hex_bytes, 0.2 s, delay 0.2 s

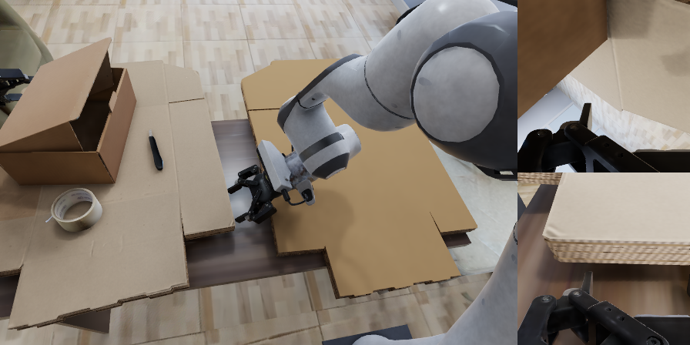R 0 699 335, -79 54 -29, -27 12 96, 88. L -606 667 670, 46 58 67, -71 69 -11, 87. Camera 718, 8 84 53, 100 -10 0

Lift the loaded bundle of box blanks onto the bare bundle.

82C8058398008008000008088057FF800800800000
